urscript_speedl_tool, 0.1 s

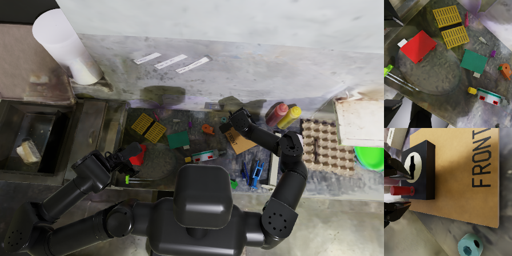R 341 1219 488, 45 87 22, -44 0 90, 38. L -265 1065 220, 26 93 26, 55 8 -83, 107. Camera 1284, 1 94 34, 100 -1 0

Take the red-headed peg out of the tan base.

speedl(in_tool([0.000, 0.000, 0.000, -0.03, 0.05, 0.01]), a=5) # right
rq_move(255) # right
speedl(in_tool([0.000, 0.000, 0.000, 0.00, 0.00, 0.00]), a=5) # left
rq_move(0) # left
